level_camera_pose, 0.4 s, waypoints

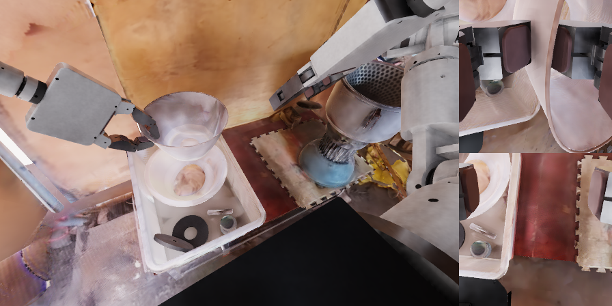R 168 298 463, -30 83 48, 88 5 47, 101. L -240 444 456, 49 80 35, 63 -60 49, 15. Base. Head -29 48. Camera 956, 0 75 67, 100 0 0
R542575366470583548588505547101 L440611364549580535563440549015 B500500500 E500500

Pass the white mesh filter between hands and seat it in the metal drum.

L445594358551578536559438552015
